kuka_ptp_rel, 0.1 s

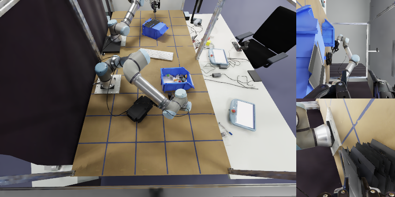R joints 52 -34 52 -42 -105 -87, 451 -650 108, -86 35 -37, 29 -27 -92, 22. L joints -31 -155 -33 -177 52 91, 537 697 233, 15 -99 8, 4 8 100, 35. Camera 421 -1131 1018, 0 49 -87, 100 -1 -1

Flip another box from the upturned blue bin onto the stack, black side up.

R: PTP_REL {A1 0.02, A2 -1.54, A3 1.57, A4 -3.06, A5 -0.17, A6 0.32}
R: GRIP(27.8)
L: GRIP(35.5)
